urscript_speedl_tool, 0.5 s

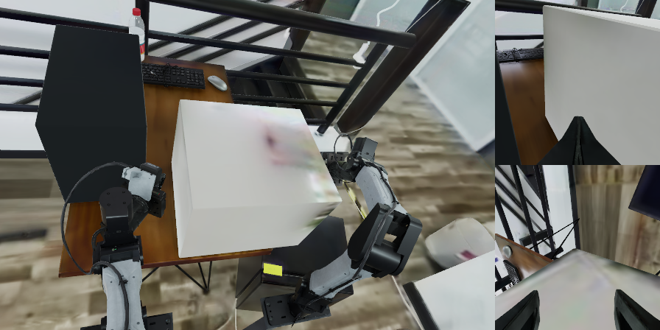R 458 675 612, -18 77 62, 11 64 -76, 60. L -43 621 427, 35 12 93, 94 -13 -33, 0. Camera 846, 22 75 63, 96 -28 0

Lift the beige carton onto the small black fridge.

speedl(in_tool([-0.024, 0.001, 0.020, -0.05, -0.04, 0.00]), a=5) # right
rq_move(100) # right
speedl(in_tool([-0.060, -0.048, 0.063, -0.23, 0.11, -0.29]), a=5) # left
rq_move(255) # left
